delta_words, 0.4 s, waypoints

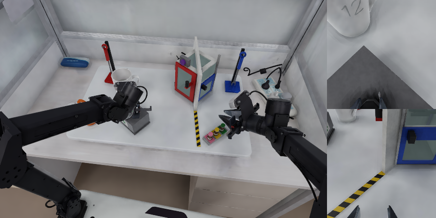R 204 599 447, -63 43 65, 72 0 69, 28. L -141 628 500, 0 75 66, 100 -1 1, 17. Camera 710, -2 78 62, 100 2 0

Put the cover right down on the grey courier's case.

R right 0 close 1 L right 1 down 10 near 1 tipaway 0 close 17
